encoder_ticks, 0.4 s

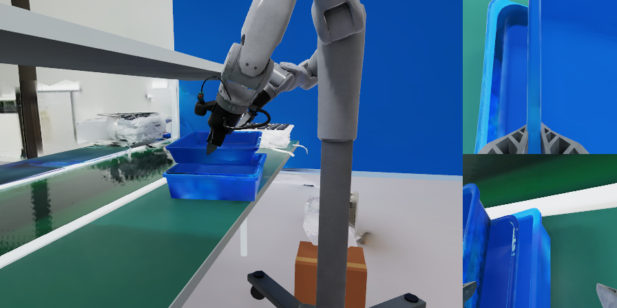R joints -41 -36 8 -133 113 -1 -51, 349 8 170, 54 49 -68, 14 -85 -50, 73. L joints 108 33 -41 -106 -132 0 -30, 292 417 126, 49 -33 -80, 17 -87 46, 6. Camera -31 1240 269, 31 -94 -17, -95 -31 -1
1578,1643,2141,531,3335,2033,1465,73,3281,2420,1586,836,543,2053,1706,6

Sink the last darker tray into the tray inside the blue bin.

1578,1643,2141,531,3335,2033,1465,74,3315,2385,1545,850,568,2051,1749,0
